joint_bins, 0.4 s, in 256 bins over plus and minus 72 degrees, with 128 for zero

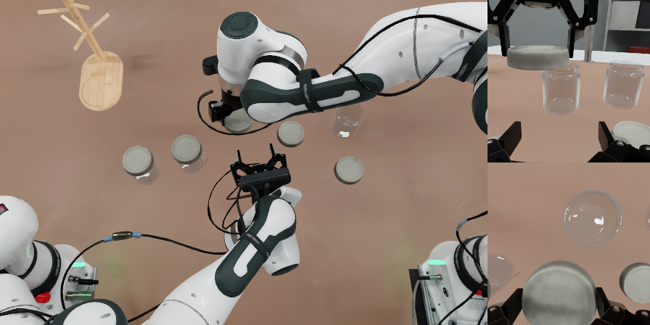R joints 21 39 42 -94 -27 123 51, 381 43 141, -2 3 -100, 35 -94 -3, 83. L joints 45 -72 -123 -110 29 135 -132, 322 -3 72, 96 17 -22, 18 -98 4, 89. Camera -91 17 1042, 36 1 -93, -1 -100 -1

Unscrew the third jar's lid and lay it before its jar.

131 126 125 121 129 134 146 123 121 132 126 127 124 119 127 255
